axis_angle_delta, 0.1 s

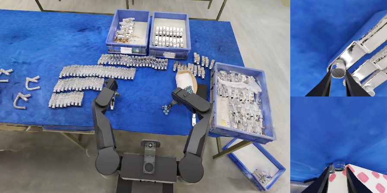R 588 -245 28, 29 -33 -90, 76 65 1, 28. L 593 342 31, -12 1 -99, -73 68 9, 22. Camera -111 19 1220, 52 3 -86, 7 -100 1

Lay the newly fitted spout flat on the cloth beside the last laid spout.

right position: -0.3 1.1 -0.1; rotation: 0.00 0.18 0.98 2.0; gripper: 2.8
left position: 0.8 -0.1 0.7; rotation: -0.11 -0.99 -0.03 1.4; gripper: 3.3
